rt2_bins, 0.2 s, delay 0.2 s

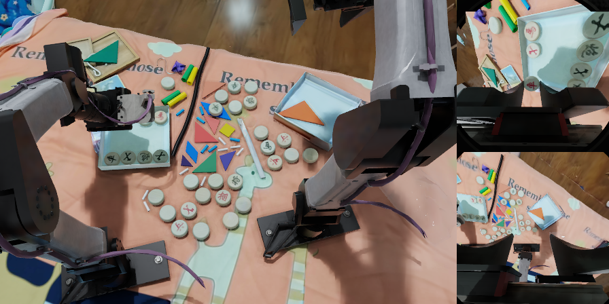R 276 -253 319, 45 -2 -89, -2 -100 1, 87. L 345 167 71, 34 -37 -86, -89 18 -43, 36. Camera -123 4 716, 43 -11 -90, -24 -97 0

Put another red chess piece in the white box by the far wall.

0 128 128 128 128 128 128 0 129 131 122 128 131 131 255
